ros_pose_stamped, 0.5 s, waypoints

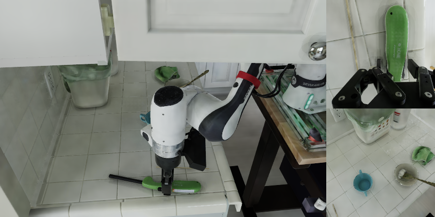R 625 376 15, 0 0 -100, 20 98 0, 58. Camera 695 904 740, -8 -78 -62, -99 11 0
pose: {position: {x: 0.6251, y: 0.3765, z: 0.0147}, orientation: {x: -0.098, y: -0.995, z: 0.000, w: 0.000}}
gripper: {position: 0.0579}

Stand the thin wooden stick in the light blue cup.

pose: {position: {x: 0.6185, y: 0.3391, z: 0.0689}, orientation: {x: -0.087, y: -0.996, z: 0.000, w: -0.002}}
gripper: {position: 0.0577}
